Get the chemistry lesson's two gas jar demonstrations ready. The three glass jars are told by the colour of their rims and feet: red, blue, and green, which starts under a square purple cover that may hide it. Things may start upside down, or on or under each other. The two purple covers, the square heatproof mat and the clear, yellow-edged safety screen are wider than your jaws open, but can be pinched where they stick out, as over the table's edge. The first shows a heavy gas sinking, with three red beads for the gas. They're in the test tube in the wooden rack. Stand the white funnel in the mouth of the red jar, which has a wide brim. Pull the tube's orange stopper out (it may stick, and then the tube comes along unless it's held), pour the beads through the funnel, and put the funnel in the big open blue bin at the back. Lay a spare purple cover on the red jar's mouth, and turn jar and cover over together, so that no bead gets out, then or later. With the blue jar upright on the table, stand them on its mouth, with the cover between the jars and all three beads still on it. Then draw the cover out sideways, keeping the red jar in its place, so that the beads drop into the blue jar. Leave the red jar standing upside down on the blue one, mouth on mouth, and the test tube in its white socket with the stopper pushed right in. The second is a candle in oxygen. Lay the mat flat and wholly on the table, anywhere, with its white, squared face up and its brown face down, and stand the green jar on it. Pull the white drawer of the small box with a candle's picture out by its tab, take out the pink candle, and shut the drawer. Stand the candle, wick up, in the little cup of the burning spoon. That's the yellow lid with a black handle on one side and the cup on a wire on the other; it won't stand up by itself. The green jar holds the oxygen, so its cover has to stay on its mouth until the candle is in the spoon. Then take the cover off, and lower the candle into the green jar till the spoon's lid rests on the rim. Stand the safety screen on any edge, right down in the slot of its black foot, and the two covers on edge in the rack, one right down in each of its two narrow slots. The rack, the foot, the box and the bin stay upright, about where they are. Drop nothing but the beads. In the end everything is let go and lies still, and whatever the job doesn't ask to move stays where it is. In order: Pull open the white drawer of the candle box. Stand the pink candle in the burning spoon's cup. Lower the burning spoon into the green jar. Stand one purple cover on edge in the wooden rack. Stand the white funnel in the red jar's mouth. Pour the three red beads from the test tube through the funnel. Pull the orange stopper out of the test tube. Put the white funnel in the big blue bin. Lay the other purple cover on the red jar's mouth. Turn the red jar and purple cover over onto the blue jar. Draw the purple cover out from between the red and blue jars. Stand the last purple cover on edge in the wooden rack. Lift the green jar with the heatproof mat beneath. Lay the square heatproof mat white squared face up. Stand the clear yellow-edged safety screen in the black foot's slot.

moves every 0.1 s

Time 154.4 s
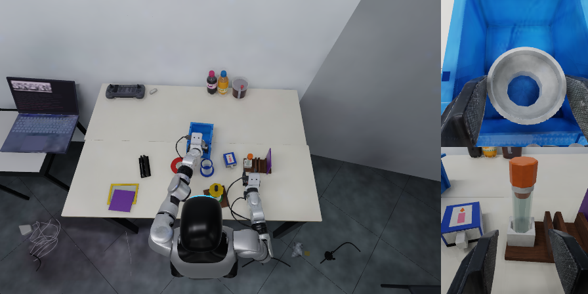C562 R543768362497522598600500503045e548755271 L481770396508565576599499490063e466722321

hold
hold
hold
L500500500500500500514
L500500500500500500506
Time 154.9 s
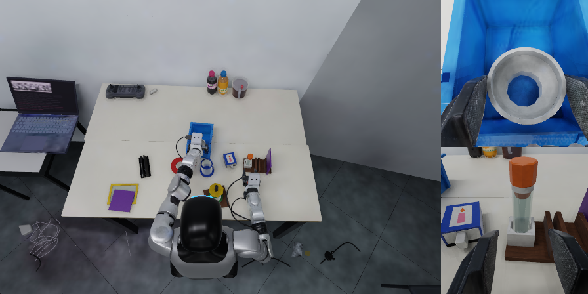C562 R543768362497522598600500503045e548755271 L481770396508564576599500490067e466722321

hold
hold
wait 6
L500499500e499500500
L499494501499499499500e495499501
